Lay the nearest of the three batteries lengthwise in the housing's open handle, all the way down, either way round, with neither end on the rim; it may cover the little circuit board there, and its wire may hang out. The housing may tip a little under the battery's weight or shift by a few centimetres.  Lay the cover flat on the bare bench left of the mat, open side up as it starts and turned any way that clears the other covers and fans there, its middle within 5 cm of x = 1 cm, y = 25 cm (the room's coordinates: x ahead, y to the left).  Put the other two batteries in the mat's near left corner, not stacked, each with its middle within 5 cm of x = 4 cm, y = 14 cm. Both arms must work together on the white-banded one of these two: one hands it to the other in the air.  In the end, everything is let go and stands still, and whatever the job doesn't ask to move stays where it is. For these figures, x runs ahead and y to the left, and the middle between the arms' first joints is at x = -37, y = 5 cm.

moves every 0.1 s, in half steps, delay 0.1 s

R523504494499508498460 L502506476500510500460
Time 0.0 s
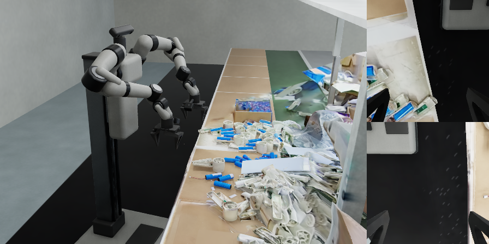C520 R481675649499600500594501466089e416589615 L514672734500600501406500534089e483586802

R548508487499514496460 L504516458501516502460
R584514478497524492463 L506524423501530502468
R600520477497530491483 L508528404501538502488
R619524476496534489500 L509532384500544500500e559536417
R623526477497536491500e594560530 L510532375500546500500e558536407
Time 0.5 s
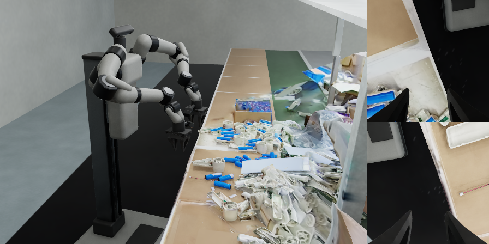C520 R501679643504600496584494446037e429598617 L517678716501600500417501556043e491593791

R628526477495536491500e598556541 L513532372501548502500
R630522479494534489500 L513532370501548502500
R635520479491534488500 L513532372500548500500
R628528477492536490500 L510532373498548501500
R609530484494532494500 L506532392499540503500
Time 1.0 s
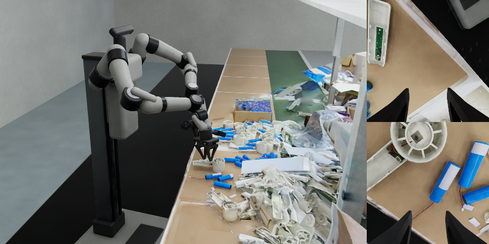C520 R532686634509599488561485422037e451611630 L522685684502600499449502586043e501602768

R597526491495526493500 L503532408501534504500
R576518498496518495500 L499524432503526501500
R558510501496512495500 L501518449503518501500
R531504504497506497500 L496510476501508502500
R516494503 L501510497
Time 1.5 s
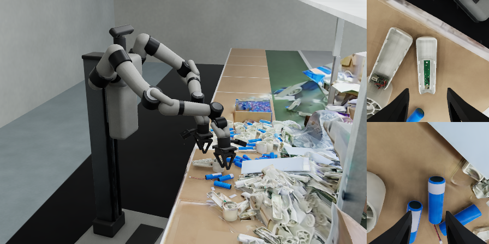C520 R547693632508598483546481413037e467615646 L523689667501600499468501595043e502608753

R506492498 L498508505
R504492492 L498508507
R504494492 L501508508
R504494492 L500508506
R502494493 L500506506
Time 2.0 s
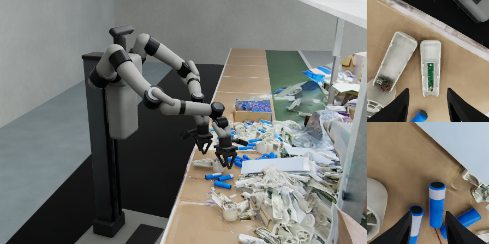C520 R548692633509598483547481414037e468615648 L522689667500600499468501595043e502608752

R502496495 L499502503
hold
hold
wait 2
R506516494 L501522504
R512528485500498500500 L502540506
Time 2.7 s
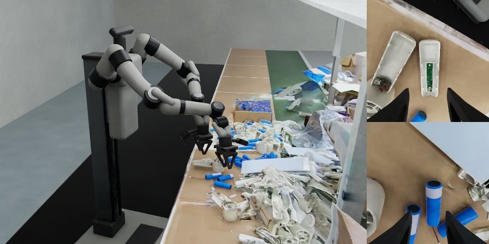C520 R549692631510598482546480414037e468615648 L522690668501600499467501594043e502609752

R507528491 L499538504501498502500
R503526503 L496530499
R503526503 L497522491
R503524503 L497522492
R499524503 L496522495
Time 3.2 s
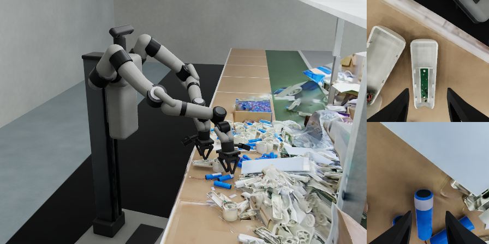C520 R551697628510598482546479414037e471615652 L524698670500600501465499594043e501613751

R499520504 L498518494
R500512506 L497510492
R499512503 L495508493
R501512502 L498508494
R499516503 L497512497
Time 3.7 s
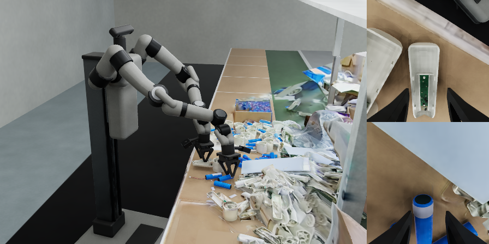C520 R551699627510598482546479414037e472615655 L524701670500600501465499594043e501614751

R498516505 L496512495
R498514507 L496512495
R499510504 L497506492
R499508504 L498502494
R498506505 L498500494
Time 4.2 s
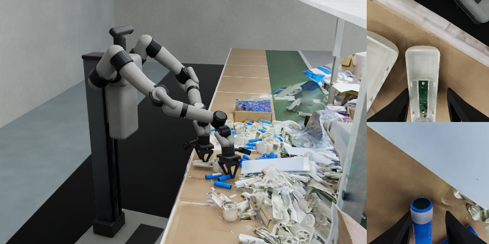C520 R552701627510598481546478414037e473615656 L523703670500600501465499594043e501615750

R496506508 L498500494
R498506505 L498500494
R497506503 L498500494
R497504503 L499500496
R497504503
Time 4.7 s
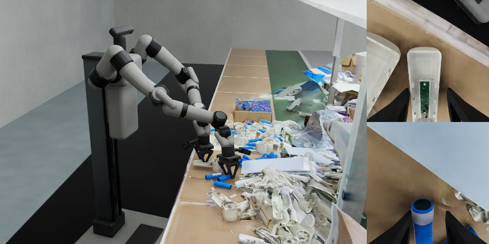C520 R551701628510598482547479414037e473616657 L523703669500600500465500594043e501615750

hold
hold
hold
hold
hold
hold
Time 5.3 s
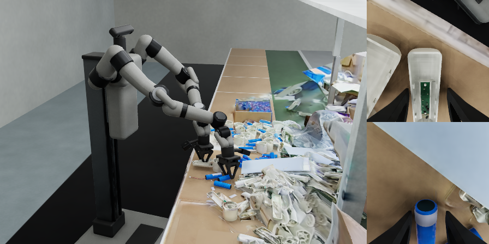C520 R551702628510598482547479414037e473616657 L523703669500600500465500594043e501615750

hold
hold
R500500500500500500473 L500500500500500500474
R501500502500500500473 L500500500500500500474
R500500500500500500485 L500500500500500500485
R501500502502500499490 L500500500500500500490
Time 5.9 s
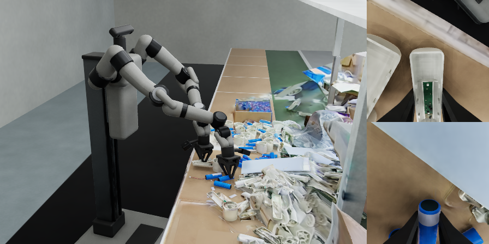C520 R551702628510598482547479414021e473616656 L523703669500600500465500594029e501615750

R501500502500500500490 L500500500500500500490
R500500500500500500490 L500500500500500500490
R500482500500496500490 L503500508
R500464500497492499490 L506500517
R500456494494480496490 L511498530
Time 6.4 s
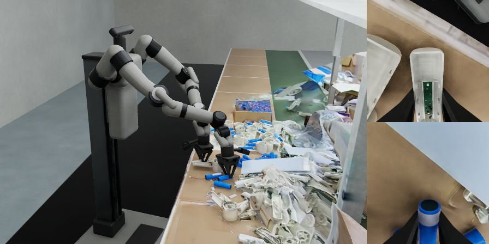C520 R550701631510598484550481416021e470615652 L523703669500600499466501594029e501615751

R503452484488470491490 L513498542
R493460488486462490490 L514486540
R488462491486456490490 L510474528
R488464502487450488490 L507460521500508500490
R488460507488448483490 L509458526500514500490
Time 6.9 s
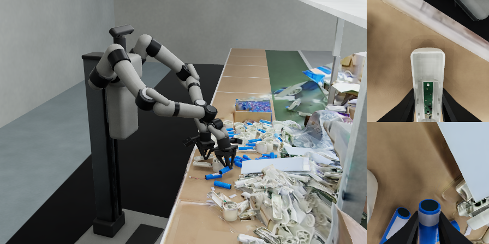C520 R550691632525595481575468442021e458612636 L525699677500600499468501595029e501611758

R480468516489446483490 L510462541500518500490
R476474521489444483490 L517470558502520499490
R473480527491444482490 L516482569502522499490
R473480531493444481490 L513490572502522499490
R472480535495444481490 L513496578502524499490
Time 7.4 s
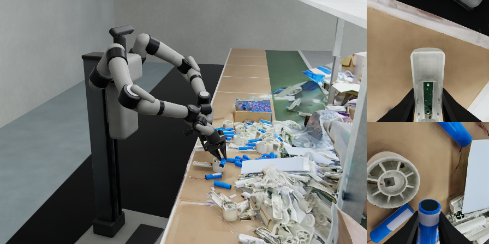C520 R544686642547588495587453487021e444606624 L527694689499600499488500599029e501604767

R472482535497446480490 L517498583501526497490
R473482537501446480490 L518496585499524498490
R474482539501444480490 L516498586500524500490
R472484540504444482490 L517498581501524497490
R471486542507444483490 L516498575501522497490
